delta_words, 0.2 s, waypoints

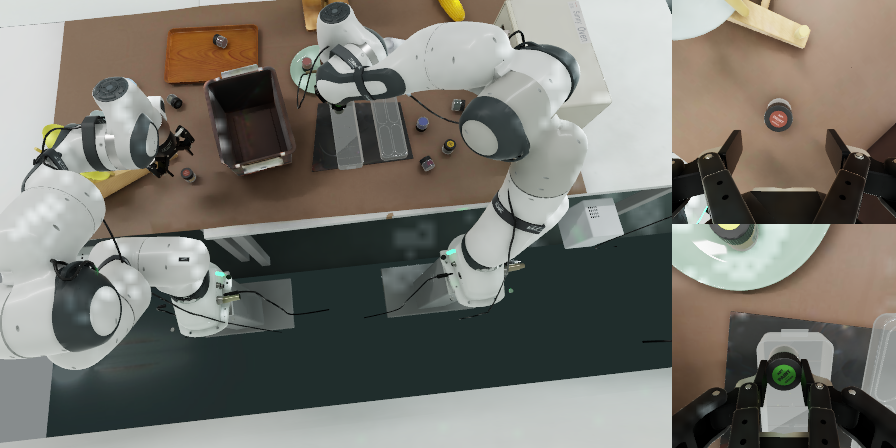R -5 1028 680, 0 100 0, 99 0 12, 34. L -449 999 472, 1 100 0, 61 -1 79, 77. Camera 1086, -1 96 28, 100 1 0

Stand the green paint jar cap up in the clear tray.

R left 10 down 5 away 6 tipaway 0 close 34 L left 6 down 29 near 4 ccw 1 tipleft 1 open 1
